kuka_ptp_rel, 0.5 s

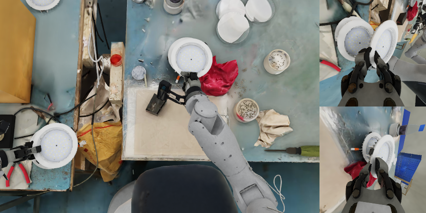R joints -67 -78 58 -102 -122 -39 52, 525 -83 102, 77 13 -62, 63 -17 75, 8. L joints 131 -31 -131 -94 -23 -14 -77, 256 445 133, 28 -63 -72, 12 -72 68, 6. Camera 196 24 1219, 18 0 -98, -2 -100 0

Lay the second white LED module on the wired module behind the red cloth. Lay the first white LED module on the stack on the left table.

R: PTP_REL {A1 4.78, A2 -4.41, A3 -1.62, A4 7.24, A5 0.18, A6 4.67, A7 4.71}
R: GRIP(0.0)
L: PTP_REL {A1 4.73, A2 4.71, A3 -1.04, A4 6.12, A5 -4.80, A6 -5.58, A7 0.84}
L: GRIP(0.0)
